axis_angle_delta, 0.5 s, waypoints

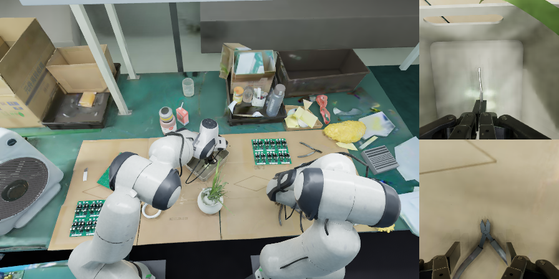R 315 -410 29, 0 1 -100, 23 -97 -1, 64. L 556 -28 37, -1 3 -100, -71 -70 -2, 3. Camera -84 -9 1210, 56 -3 -83, -5 -100 0

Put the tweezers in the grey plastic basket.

right position: 1.0 -0.2 -1.8; rotation: -0.60 -0.49 0.63 0.8; gripper: 6.4
left position: 0.3 -0.8 -0.1; rotation: -0.95 -0.19 0.26 1.7; gripper: 0.0
